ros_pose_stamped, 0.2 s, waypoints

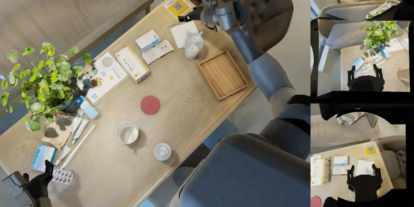R 478 -505 170, 66 -15 -74, -26 -96 -3, 72. L 463 325 232, 77 -23 -60, -27 -96 1, 72. Camera 178 48 1066, 16 -18 -97, -75 -66 0
right_pose: {position: {x: 0.4782, y: -0.5046, z: 0.1698}, orientation: {x: 0.923, y: -0.131, z: 0.360, w: 0.032}}
right_gripper: {position: 0.0724}
left_pose: {position: {x: 0.4625, y: 0.3255, z: 0.2320}, orientation: {x: 0.885, y: -0.121, z: 0.444, w: 0.068}}
left_gripper: {position: 0.0724}

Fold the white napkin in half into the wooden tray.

right_pose: {position: {x: 0.4650, y: -0.5410, z: 0.1581}, orientation: {x: 0.928, y: -0.173, z: 0.326, w: 0.057}}
